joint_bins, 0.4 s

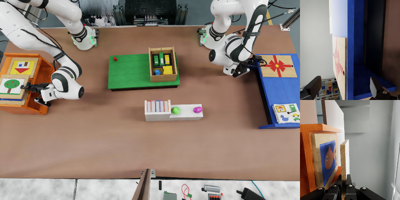R joints -34 34 50 -120 -90 62 59, 507 -712 253, -10 -99 -3, -1 -3 100, 9. L joints 5 -4 -16 -159 71 105 -66, 326 709 182, -1 94 -35, 0 -35 -94, 89. Camera 853 32 1049, -32 -1 -95, 0 100 -1

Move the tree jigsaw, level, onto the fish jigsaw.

132 134 124 134 126 127 128 1 128 128 128 128 128 128 128 255
